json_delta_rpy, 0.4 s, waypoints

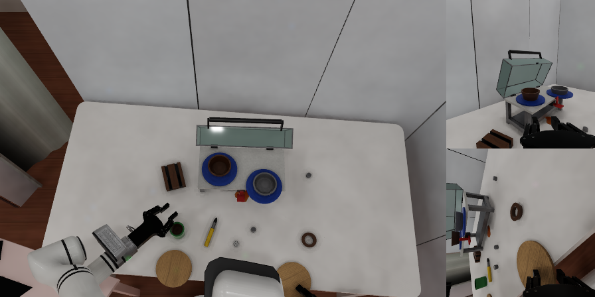R 102 -219 4, 62 52 -59, -44 -38 -81, 36. L 318 179 151, 69 -70 -18, -71 -71 0, 29. Camera 35 32 1284, 39 -1 -92, 0 -100 1

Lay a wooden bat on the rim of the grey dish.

{"right": {"position": {"x": 5.7, "y": 2.0, "z": 20.1}, "rotation": {"roll": 0.9, "pitch": -1.4, "yaw": -0.1}, "grip": 0.29}, "left": {"position": {"x": 0.1, "y": 0.0, "z": 0.1}, "grip": 0.47}}
